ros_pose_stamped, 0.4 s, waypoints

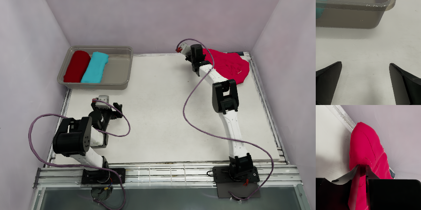R 693 -210 68, 89 -8 -45, 35 -52 78, 9. L 352 291 67, 98 -12 -18, -11 -99 9, 82. Camera -174 27 956, 51 2 -86, -1 -100 -3
right_pose: {position: {x: 0.6935, y: -0.2099, z: 0.0682}, orientation: {x: 0.753, y: 0.398, z: 0.441, w: 0.283}}
right_gripper: {position: 0.0094}
left_pose: {position: {x: 0.3515, y: 0.2914, z: 0.0669}, orientation: {x: 0.767, y: -0.013, z: 0.638, w: 0.070}}
left_gripper: {position: 0.0822}

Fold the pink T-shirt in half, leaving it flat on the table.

right_pose: {position: {x: 0.7008, y: -0.2244, z: 0.1450}, orientation: {x: 0.746, y: 0.314, z: 0.546, w: 0.215}}
right_gripper: {position: 0.0000}
left_pose: {position: {x: 0.3516, y: 0.2914, z: 0.0671}, orientation: {x: 0.767, y: -0.013, z: 0.638, w: 0.070}}
